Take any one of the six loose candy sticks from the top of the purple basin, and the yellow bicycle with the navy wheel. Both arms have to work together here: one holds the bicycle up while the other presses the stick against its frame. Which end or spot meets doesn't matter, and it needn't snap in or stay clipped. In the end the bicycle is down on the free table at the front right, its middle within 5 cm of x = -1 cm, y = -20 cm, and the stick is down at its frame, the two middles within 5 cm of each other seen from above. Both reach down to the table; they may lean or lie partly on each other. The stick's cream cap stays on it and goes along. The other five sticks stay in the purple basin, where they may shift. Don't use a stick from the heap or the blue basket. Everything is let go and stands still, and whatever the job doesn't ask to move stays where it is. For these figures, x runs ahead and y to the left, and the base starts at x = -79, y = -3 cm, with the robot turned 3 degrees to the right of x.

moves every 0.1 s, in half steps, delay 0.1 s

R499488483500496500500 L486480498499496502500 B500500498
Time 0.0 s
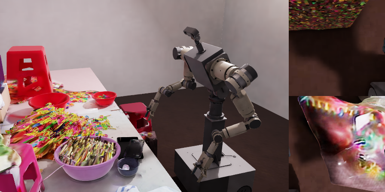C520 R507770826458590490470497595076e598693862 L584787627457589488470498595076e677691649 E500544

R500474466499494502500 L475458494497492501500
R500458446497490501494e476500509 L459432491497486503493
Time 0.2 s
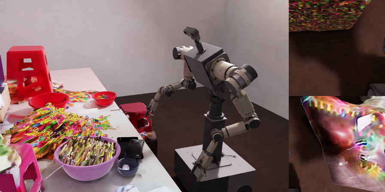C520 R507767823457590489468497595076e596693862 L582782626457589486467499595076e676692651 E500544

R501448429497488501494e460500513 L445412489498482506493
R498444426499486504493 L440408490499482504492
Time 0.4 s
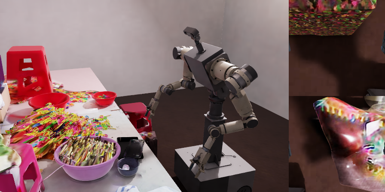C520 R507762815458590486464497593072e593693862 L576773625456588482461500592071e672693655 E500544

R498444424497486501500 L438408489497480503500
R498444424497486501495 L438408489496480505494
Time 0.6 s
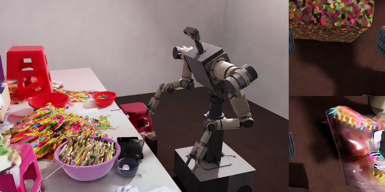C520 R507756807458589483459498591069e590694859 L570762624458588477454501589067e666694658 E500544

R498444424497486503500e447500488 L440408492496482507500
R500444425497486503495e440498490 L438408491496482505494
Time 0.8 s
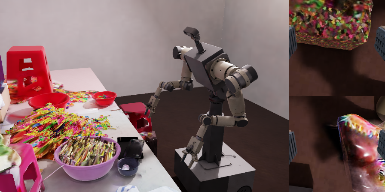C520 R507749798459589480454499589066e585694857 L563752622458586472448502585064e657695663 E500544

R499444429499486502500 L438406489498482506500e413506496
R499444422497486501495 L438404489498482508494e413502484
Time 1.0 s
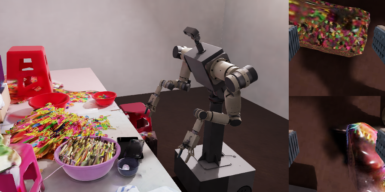C520 R507743791459589478450499586064e579694854 L557742621459586469441501581061e648695663 E500544

R497442422497486503500 L439406488494482505500
R498444424497486503495e443488461 L438406489496482505494
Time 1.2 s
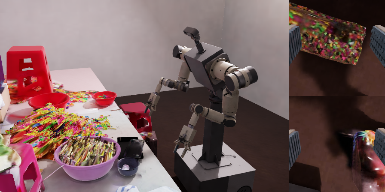C520 R507737782460588475445499584061e574693849 L551732620460584464435502576057e638694663 E500544

R501444423497486503500e438484462 L438406489498482506500e396480476
R498442426499486504495 L438404489496480505495e396474464
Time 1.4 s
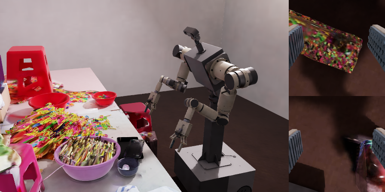C520 R507731774460587472441499580058e569692843 L545722619462584461430501571054e626692662 E500544

R498442424498486501500 L437402487494482505500
R500444425498486501495 L439404488496482505494
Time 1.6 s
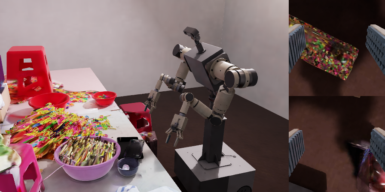C520 R507725765462587469436500577056e564689837 L538711617464582456425502566052e615688660 E500544

R500444425497486503500 L441406488496482505495e406446473
R500442425497486503495 L441406488496482505494e409440464
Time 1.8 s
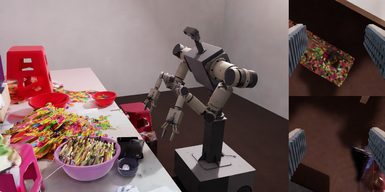C520 R507719757463586466432500574053e560687831 L532701617466581453420501560048e604682658 E500544

R500442425499486502500e454462444 L440402484494482505500
R499456441499490502500e462466459 L455424490496486505500
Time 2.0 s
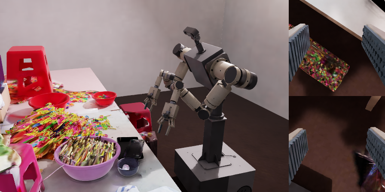C520 R508712748464586464428500570050e556683825 L525691615469580449416502554045e595675656 E500544

R496466457498494501500 L466444494497490503500
R500484479 L484472497e475476473
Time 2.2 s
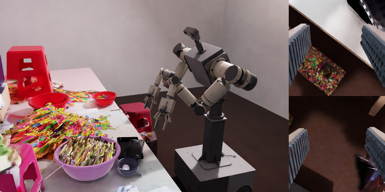C520 R507709744465586462427500568050e553680822 L522685614470579447414501551045e590670655 E500544

R499496498 L496492501e494496473
L499498498
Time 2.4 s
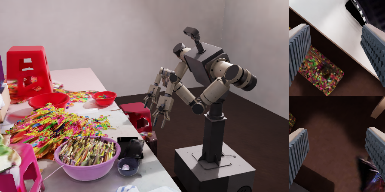C520 R507708743465585462427500568050e553680821 L521684614470579446414501550045e589668653 E500544

hold
hold
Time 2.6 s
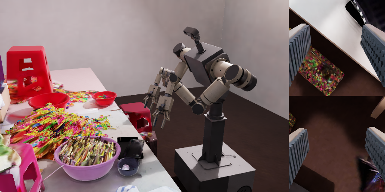C520 R507708743465585462427500568050e552680820 L521684614470579446414501550045e588668653 E500544

B505499500
B510499500
B515498500
B518498500
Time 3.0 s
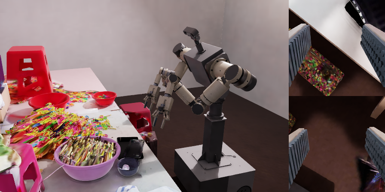C520 R506708743465585462427500568050e551680820 L520684614470579446414501550045e587668652 E500544

B519497500
B519497500
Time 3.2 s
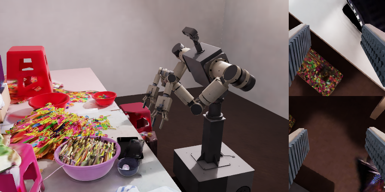C520 R504708742465585462427500568050e549680820 L518684613470579446414501550045e585668652 E500544

B520496500
B520496500
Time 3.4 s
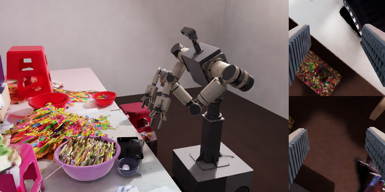C520 R501708742465585462427500568050e546680819 L515684613470579446414501550045e582668651 E500544

B520496500
B520496500
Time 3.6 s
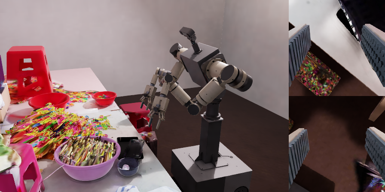C520 R499708741465585462427500568050e544680819 L513684612470579446414501550045e580668651 E500544

B520496500
B520496500
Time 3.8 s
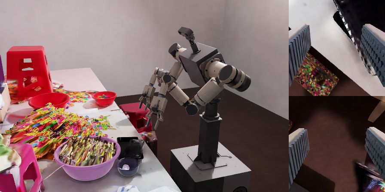C520 R496708741465585462427500568050e541680818 L510684612470579446414501550045e577668651 E500544

B520497500
B520497500
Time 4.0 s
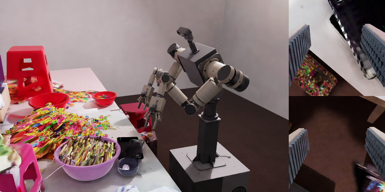C520 R494708740465585462427500568050e539680818 L508684611470579446414501550045e575668650 E500544

B520497500
B519496500
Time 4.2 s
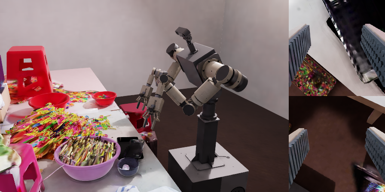C520 R491708740465585462427500568050e536680817 L505684611470579446414501550045e572668650 E500544

B519496500
B519496500
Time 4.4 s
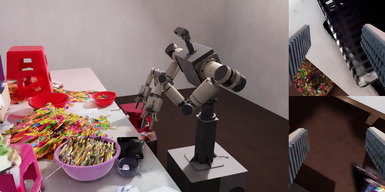C520 R488708739465585462427500568050e533680817 L502684610470579446414501550045e569668649 E500544

B520496500
B520497500
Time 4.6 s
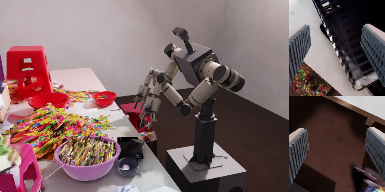C520 R486708739465585462427500568050e531680817 L500684610470579446414501550045e567668649 E500544

B520497500
B520497500
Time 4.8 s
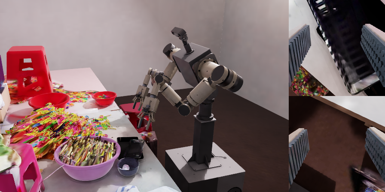C520 R484708739465585462427500568050e529680816 L498684610470579446414501550045e565668648 E500544

B520496500
B520496500
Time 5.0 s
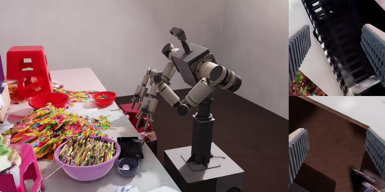C520 R481708738465585462427500568050e526680816 L495684609470579446414501550045e562668648 E500544

B520496500
B520496500
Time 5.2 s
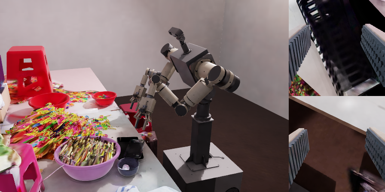C520 R479708738465585462427500568050e524680815 L493684609470579446414501550045e560668647 E500544

B520496500
B520496500
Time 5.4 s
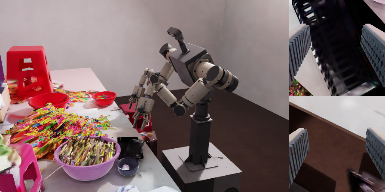C520 R476708737465585462427500568050e521680815 L490684608470579446414501550045e557668647 E500544

B520497500
B519497500
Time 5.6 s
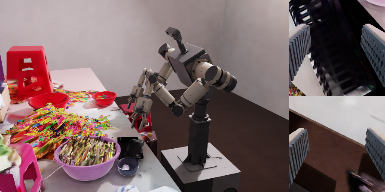C520 R474708737465585462427500568050e519680814 L488684608470579446414501550045e555668647 E500544

B519497500
B519496500
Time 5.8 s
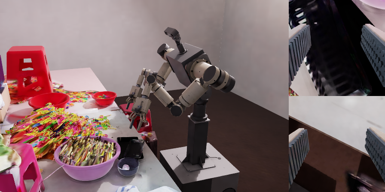C520 R471708736465585462427500568050e516680814 L485684607470579446414501550045e552668646 E500544

B520496500
B520496500
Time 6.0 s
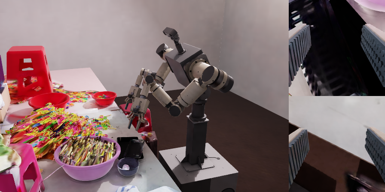C520 R469708736465585462427500568050e514680813 L483684607470579446414501550045e550668646 E500544

B520496500
B520497500
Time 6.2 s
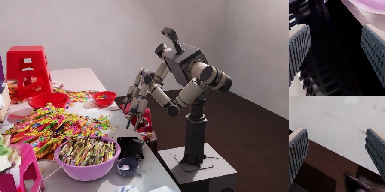C520 R466708736465585462427500568050e511680813 L480684606470579446414501550045e547668645 E500544

B520497500
B520497500
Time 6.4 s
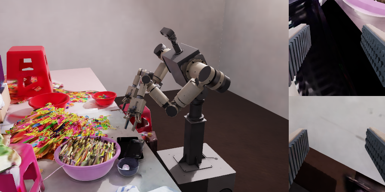C520 R464708735465585462427500568050e509680812 L478684606470579446414501550045e545668645 E500544

B520496500
B520496500
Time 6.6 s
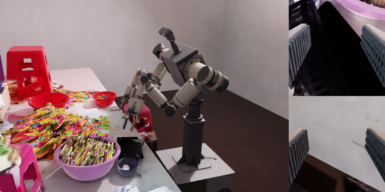C520 R461708734465585462427500568050e506680812 L475684605470579446414501550045e542668644 E500544

B520496500
B520496500
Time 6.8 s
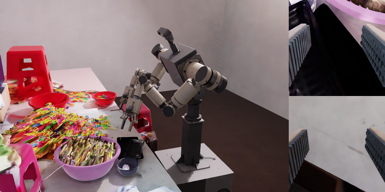C520 R459708734465585462427500568050e504680811 L473684605470579446414501550045e540668644 E500544

B520496500
B520496500
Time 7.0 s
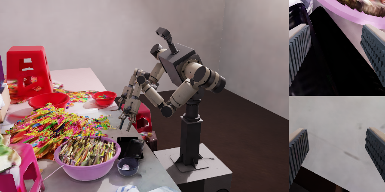C520 R456708734465585462427500568050e501680811 L470684605470579446414501550045e537668643 E500544

B519497500
B519497500
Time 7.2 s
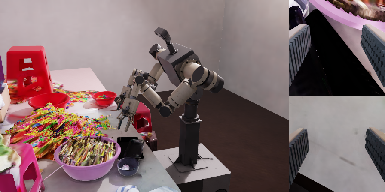C520 R454708733465585462427500568050e499680811 L468684604470579446414501550045e535668643 E500544

B519497500
B520496500
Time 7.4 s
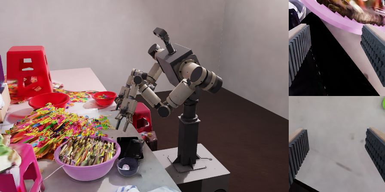C520 R451708733465585462427500568050e496680810 L465684604470579446414501550045e532668642 E500544

B520496500
B520496500
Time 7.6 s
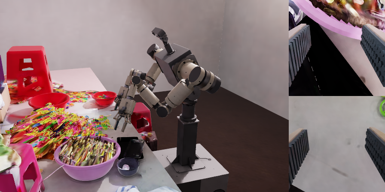C520 R449708732465585462427500568050e494680810 L463684603470579446414501550045e530668642 E500544

B520496500
B520496500
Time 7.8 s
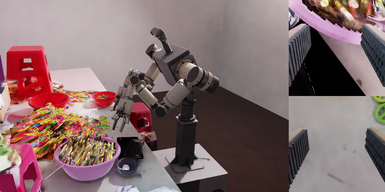C520 R445708732465585462427500568050e491680809 L460684603470579446414501550045e527668641 E500544

B520496500
B520497500
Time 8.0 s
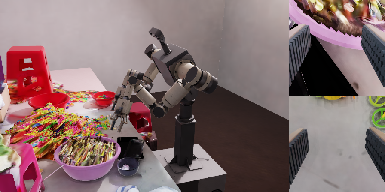C520 R444708731465585462427500568050e489680809 L458684602470579446414501550045e525668641 E500544

B520497500
B520497500
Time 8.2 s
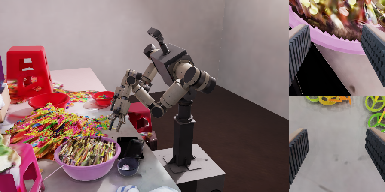C520 R440708731465585462427500568050e486680808 L454684602470579446414501550045e522668641 E500544

B520496500
B520496500
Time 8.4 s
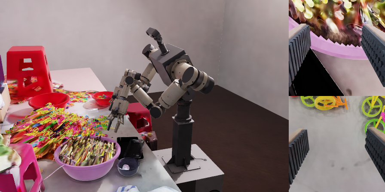C520 R439708730465585462427500568050e484680808 L453684601470579446414501550045e520668640 E500544

B519496500
B519496500
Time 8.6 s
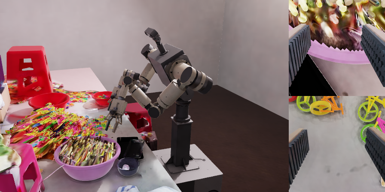C520 R436708730465585462427500568050e481680807 L450684601470579446414501550045e517668640 E500544

B519497500
B520497500
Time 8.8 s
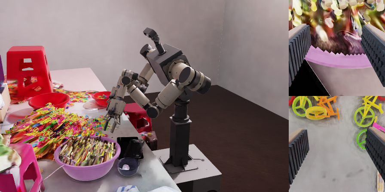C520 R434708730465585462427500568050e479680807 L448684601470579446414501550045e515668639 E500544

B520497500
B520496500
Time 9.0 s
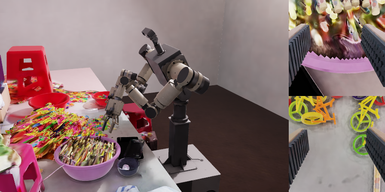C520 R431708729465585462427500568050e476680806 L445684600470579446414501550045e512668639 E500544

B520496500
B520496500
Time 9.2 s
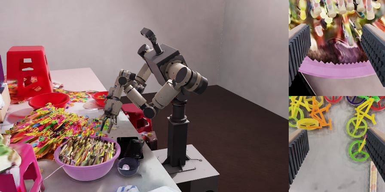C520 R429708729465585462427500568050e474680806 L443684600470579446414501550045e510668638 E500544

B520496500
B520496500
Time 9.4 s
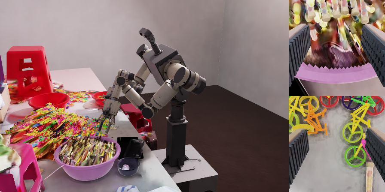C520 R426708728465585462427500568050e471680806 L440684599470579446414501550045e507668638 E500544

B520496500
B520497500
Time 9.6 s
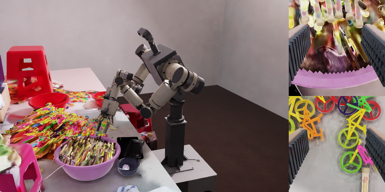C520 R424708728465585462427500568050e469680805 L438684599470579446414501550045e505668638 E500544

B520497500
B520497500
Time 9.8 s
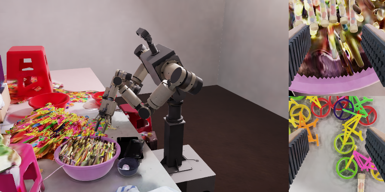C520 R421708727465585462427500568050e466680805 L435684598470579446414501550045e502668637 E500544

B520496500
B519496500
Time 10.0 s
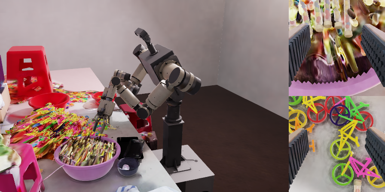C520 R419708727465585462427500568050e464680804 L433684598470579446414501550045e500668637 E500544

B519496500
B519496500
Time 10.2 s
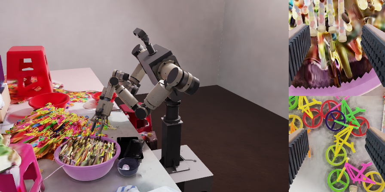C520 R416708726465585462427500568050e461680804 L430684597470579446414501550045e497668636 E500544

B520496500
B515497500
